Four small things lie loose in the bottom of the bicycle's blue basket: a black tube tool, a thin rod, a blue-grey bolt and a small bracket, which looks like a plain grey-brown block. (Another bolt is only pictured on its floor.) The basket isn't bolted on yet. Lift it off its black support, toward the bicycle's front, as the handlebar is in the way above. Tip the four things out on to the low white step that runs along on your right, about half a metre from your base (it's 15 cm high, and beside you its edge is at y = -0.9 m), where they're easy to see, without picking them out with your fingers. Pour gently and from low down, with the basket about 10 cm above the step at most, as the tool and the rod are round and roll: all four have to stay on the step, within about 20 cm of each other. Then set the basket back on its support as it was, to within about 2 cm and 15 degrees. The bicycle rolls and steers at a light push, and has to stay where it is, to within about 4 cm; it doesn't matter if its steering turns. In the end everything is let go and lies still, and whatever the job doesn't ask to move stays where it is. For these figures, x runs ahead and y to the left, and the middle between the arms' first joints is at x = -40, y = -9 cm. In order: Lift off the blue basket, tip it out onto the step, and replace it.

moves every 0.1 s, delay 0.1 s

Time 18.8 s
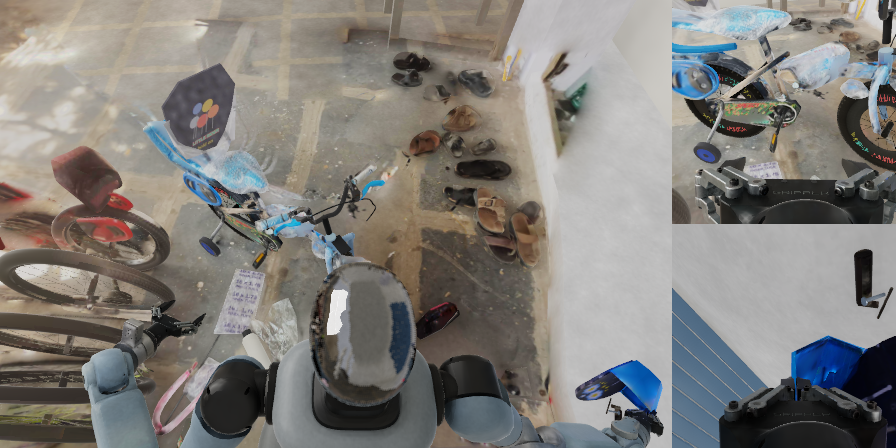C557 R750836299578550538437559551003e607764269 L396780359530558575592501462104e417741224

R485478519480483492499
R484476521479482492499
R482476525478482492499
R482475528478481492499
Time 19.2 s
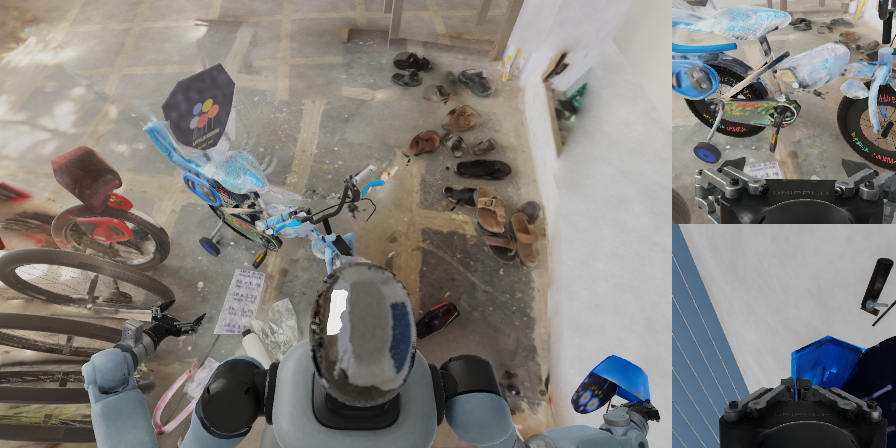C557 R743829306574553541437576516003e601765261 L396780359530558575592501462104e417741224

R479477533479480492499
R478478535480480492499e495496483
R474479540480480493499e498495485
R472478543481480493499
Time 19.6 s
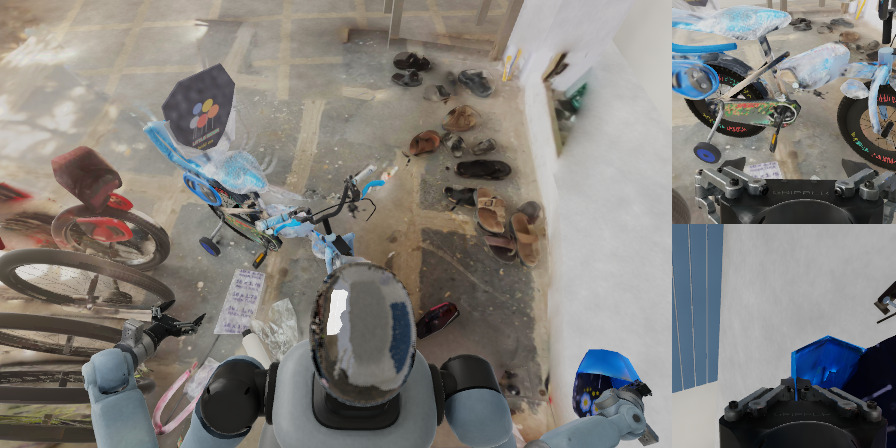C557 R734820319568558545447581476003e599764253 L396780359530558575592501462104e417741224

R470477547482478492499
R467478549482477492499
R462481550483477492499
R458482551484476492499
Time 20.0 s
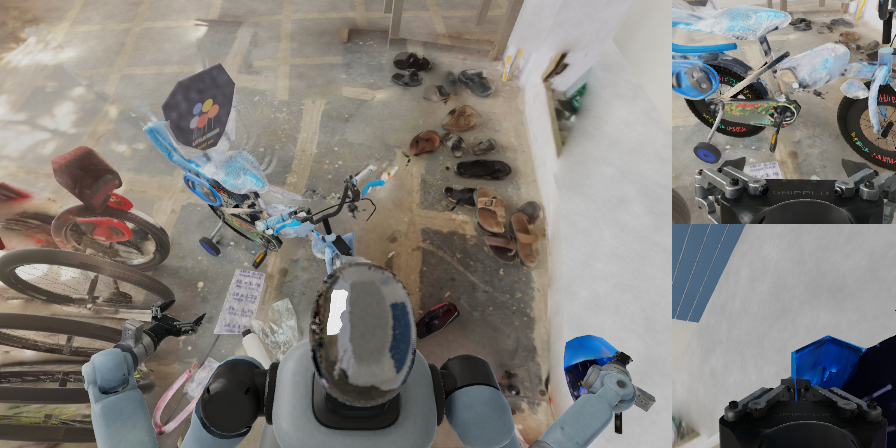C557 R720812337561562549470575442003e602760247 L396780359530558575592501462104e417741224

R454484548486476493499
R451485547487475493499
R446488542489475493499
R443490539490476493499
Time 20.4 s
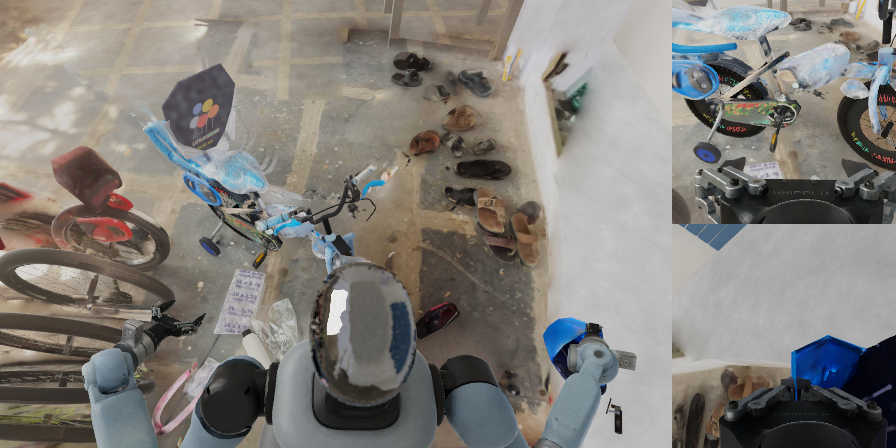C557 R701806356549566556502564423003e607754243 L396780359530558575592501462104e417741224

R440492535492476493499e518476486
R438491534493475494499e522472486
R437493528494475494499
R436493526496475494499
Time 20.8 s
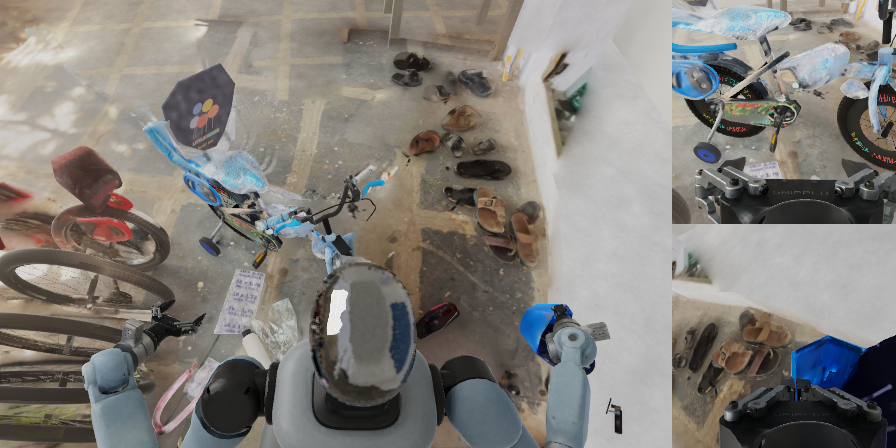C557 R676801370535569564535554423003e615745239 L396780359530558575592501462104e417741224

R434494522497474495499e525465492
R434493520497474495499e532457495
R434493515497473495499
R433492513499472495499
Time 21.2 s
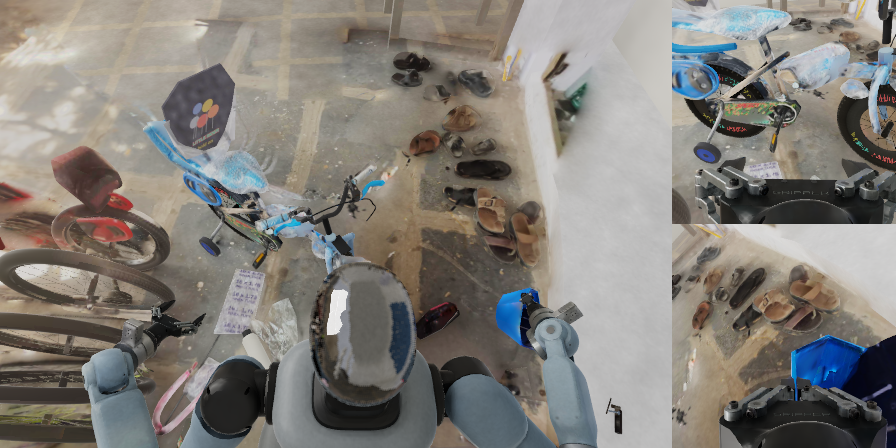C557 R649797379514569571566547441003e624732237 L396780359530558575592501462104e417741224

R438489510500472495499e530454508
R441488508500471496499e535446515
R445488503500471496499
R450486501501472496499
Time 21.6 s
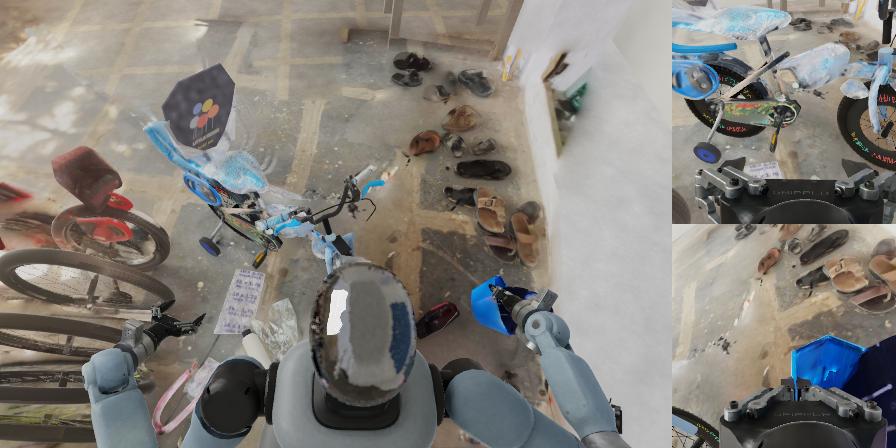C557 R622792383487568572587543475003e635716242 L396780359530558575592501462104e417741224

R454484501501472497499e523460524
R456482502502472497499e524456530
R460484499502472496499
R462485497502473497499
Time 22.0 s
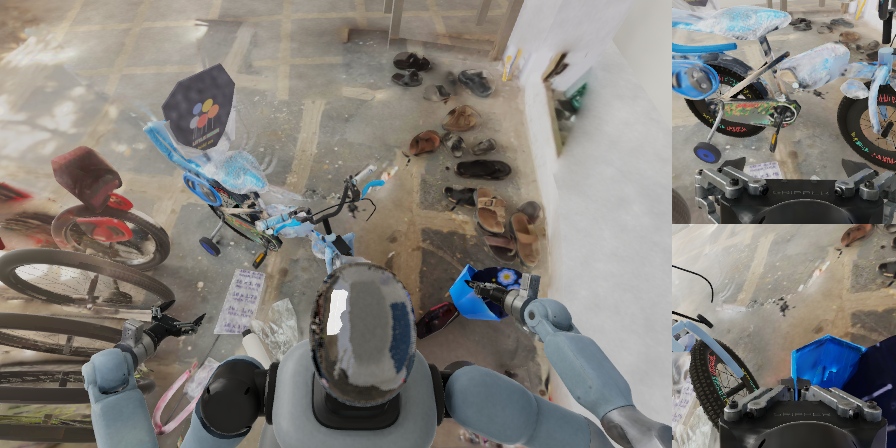C557 R601784383460567563591539515003e643702252 L396780359530558575592501462104e417741224

R463483499502473498499
R464482499502473498499e513476538
R465483498503472498499e511477541
R465485497503472498499
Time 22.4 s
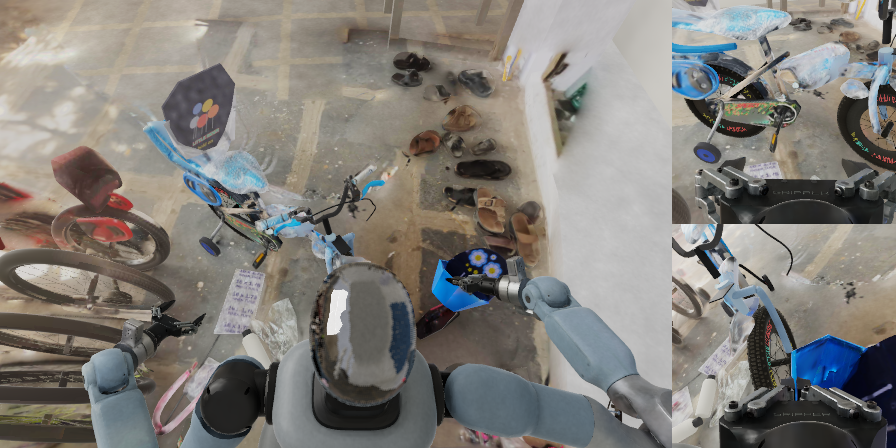C557 R584777381439566543577536553003e647694266 L396780359530558575592501462104e417741224

R466486497502473498499
R465485499503472498499
R463485500503472499499
R463487500503472499499
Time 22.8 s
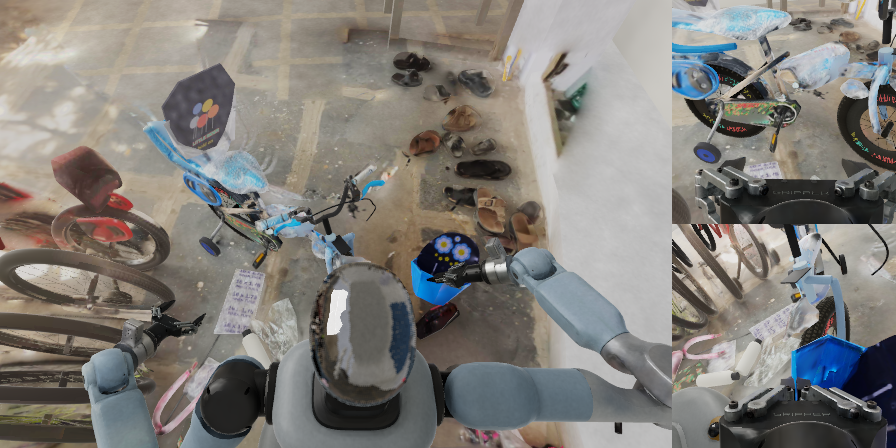C557 R568771377427567516549533581003e649688285 L396780359530558575592501462104e417741224

R462489499503472499499
R461490499503472500499e489495557
R458492499503472500499e484500559
R455494499503473501499
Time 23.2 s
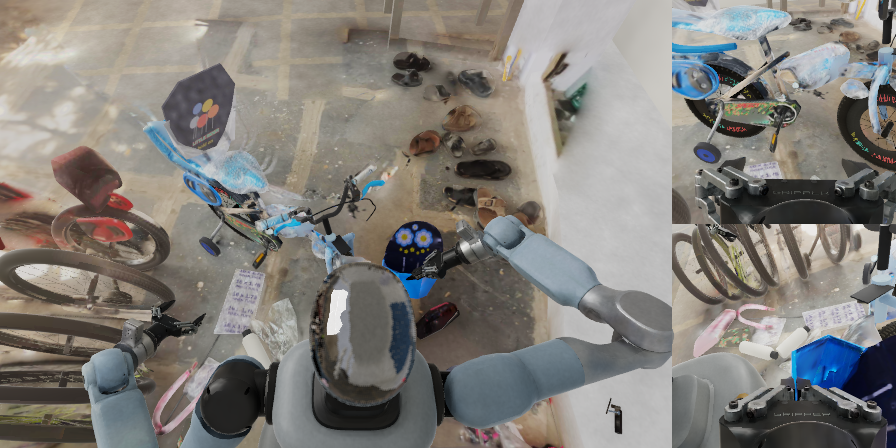C557 R551766375427567487511530595003e644683309 L396780359530558575592501462104e417741224

R453496499503472501499
R452498500503472501499
R458499501502477502499
R465499502502481502499e468507543
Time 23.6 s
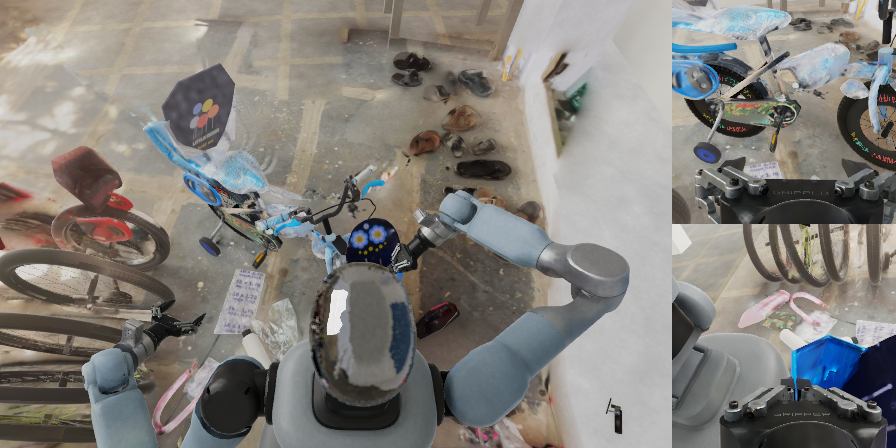C557 R531764372437567461471526592003e632682334 L396780359530558575592501462104e417741224

R478501502501488501499e477506528
R483500503501492501499
R494500503500497500499
R498501503
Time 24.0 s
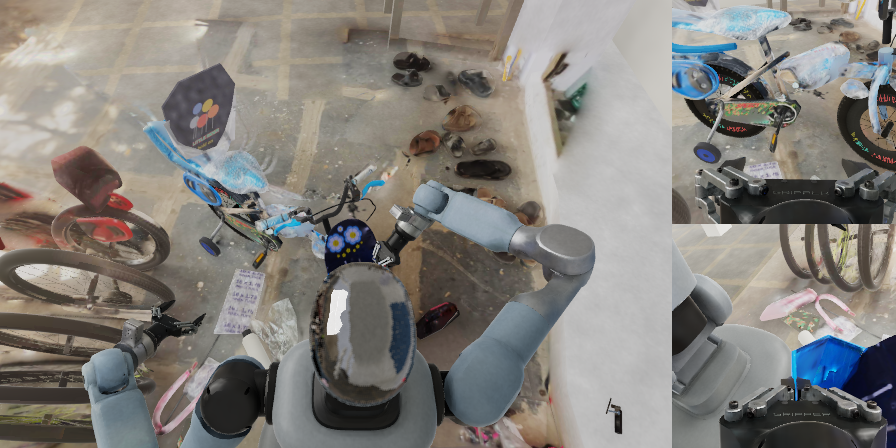C557 R522764371443567451455525586003e622683345 L396780359530558575592501462104e417741224

R501501502
hold
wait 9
R496497506
R492495512
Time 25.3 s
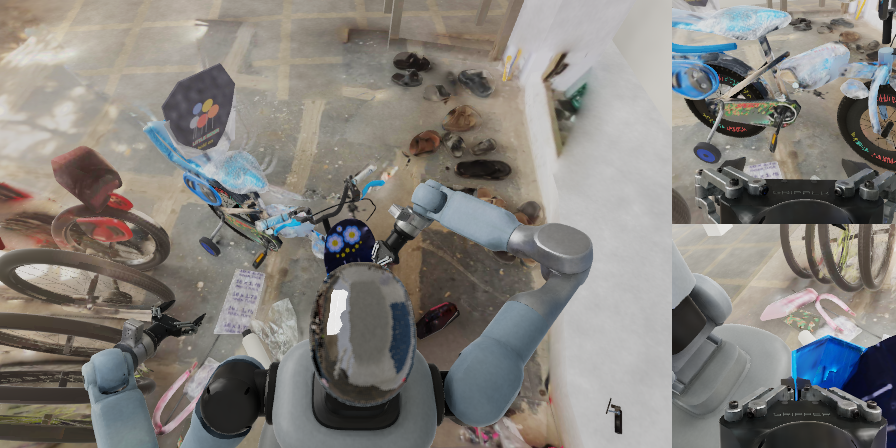C557 R522764372443566451455525586003e621683346 L396780359530558575592501462104e417741224

R486490520500499501499
R482486525501500501499
R482482528503500502499
R485479526504500502499
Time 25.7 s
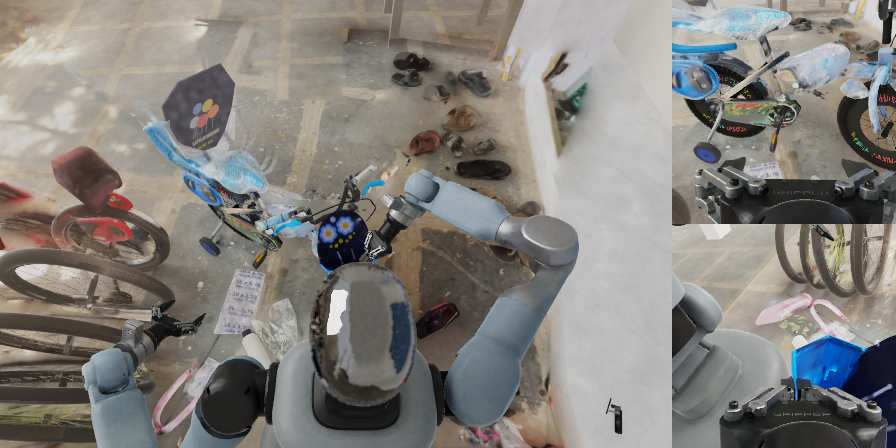C557 R516760380443566451455524586003e615683351 L396780359530558575592501462104e417741224

R487482526508500503499
R489486526510500505499e494490503
R493496521511499506499e500494499
R496505516513499505499
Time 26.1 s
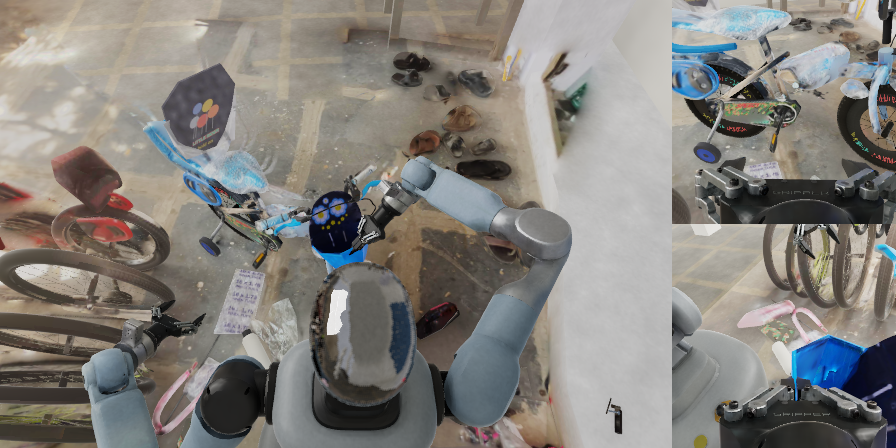C557 R510754390438567458453511588003e612681353 L396780359530558575592501462104e417741224

R498512512513500506499
R497514509512499507499
R496516509510499505499
R495516509509499505499
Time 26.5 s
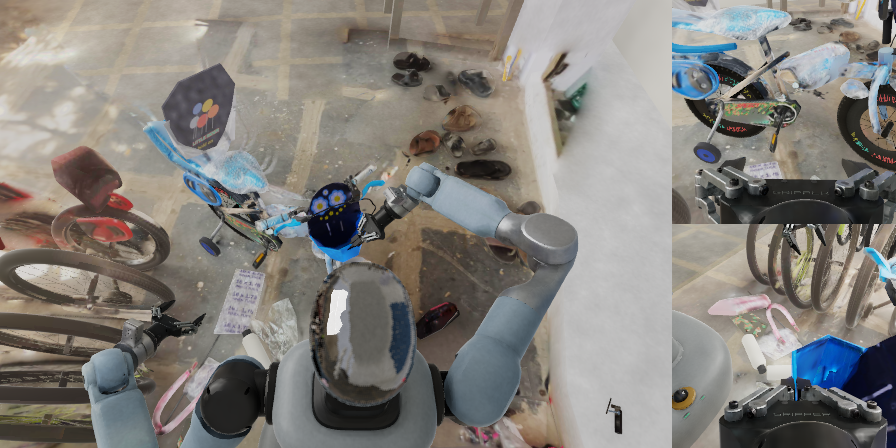C557 R509759396432568471453491588003e615683351 L396780359530558575592501462104e417741224

R496512507506499503499
R498510505503500501499
R497506505
R497504503
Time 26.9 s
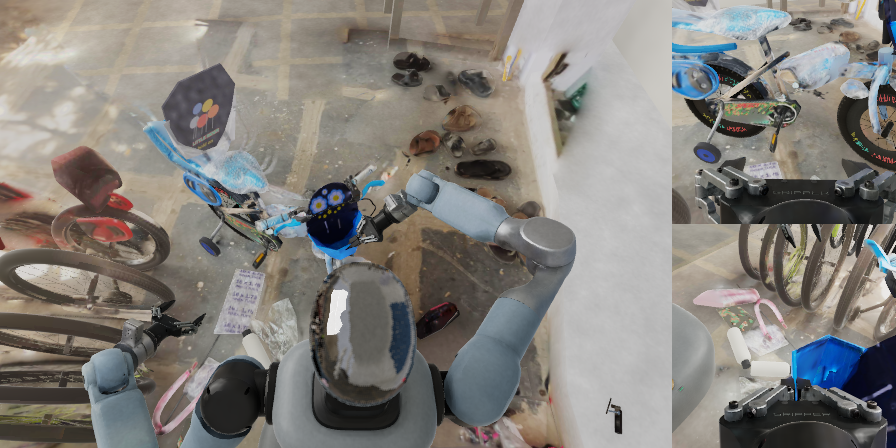C557 R508764398430567475453483586003e615686351 L396780359530558575592501462104e417741224

R498502501500500500530
R499500501500500500530
R500500500500500500523
R500500500500500500507
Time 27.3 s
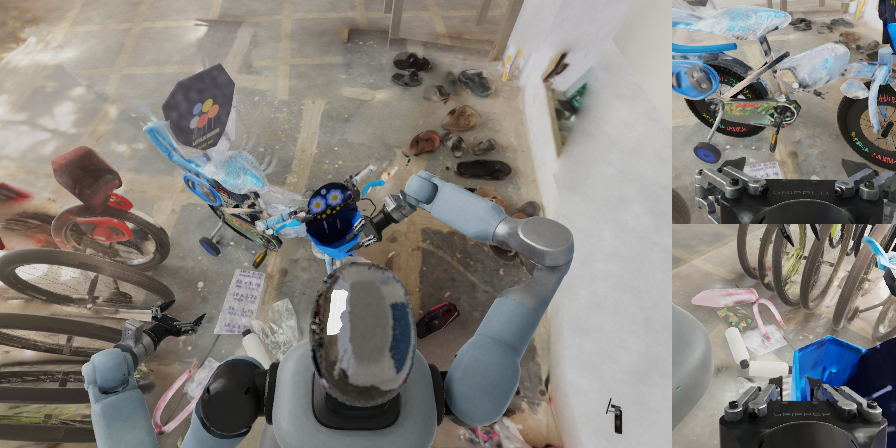C557 R508765399430567475453482587027e615686351 L396780359530558575592501462104e417741224

hold
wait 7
R504496501
R507492502
R515483506
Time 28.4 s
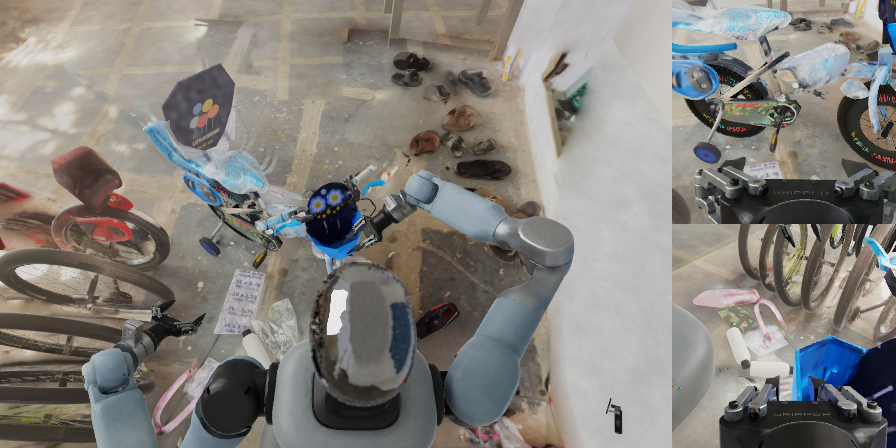C557 R509764399430567475453483586031e616685351 L396780359530558575592501462104e417741224

R520476508
R525471511
R526470511
R524471511
